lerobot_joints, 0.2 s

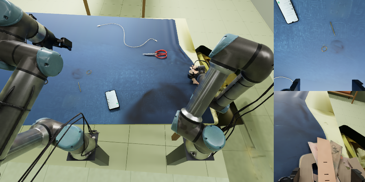R joints 57 -52 141 -227 -73 -209, 558 -459 16, 76 -15 -63, -3 -98 20, 87. L joints 72 -127 111 -104 -82 -16, 377 403 426, 50 -2 -87, 0 100 -2, 88. Camera -178 38 921, 53 -1 -85, 0 -100 1
{"right_j1.pos": 57.1, "right_j2.pos": -52.2, "right_j3.pos": 140.9, "right_j4.pos": -227.3, "right_j5.pos": -73.3, "right_j6.pos": -208.8, "right_grip.pos": 100, "left_j1.pos": 71.8, "left_j2.pos": -126.5, "left_j3.pos": 111.2, "left_j4.pos": -104.0, "left_j5.pos": -82.4, "left_j6.pos": -16.4, "left_grip.pos": 100}

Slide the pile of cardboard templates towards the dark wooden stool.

{"right_j1.pos": 55.7, "right_j2.pos": -52.5, "right_j3.pos": 140.7, "right_j4.pos": -226.5, "right_j5.pos": -71.9, "right_j6.pos": -210.0, "right_grip.pos": 100, "left_j1.pos": 71.8, "left_j2.pos": -126.5, "left_j3.pos": 111.2, "left_j4.pos": -104.0, "left_j5.pos": -82.4, "left_j6.pos": -16.4, "left_grip.pos": 100}
